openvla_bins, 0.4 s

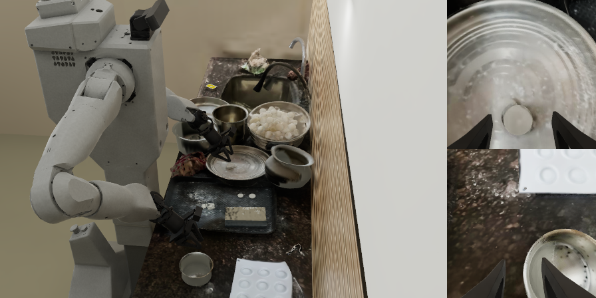R -81 309 1681, 72 63 30, -14 56 -82, 34. L 25 30 2134, 63 72 30, -25 55 -79, 54. Camera 1299, 0 -83 -56

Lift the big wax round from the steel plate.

129 125 127 127 133 122 99 127 132 136 128 126 128 159
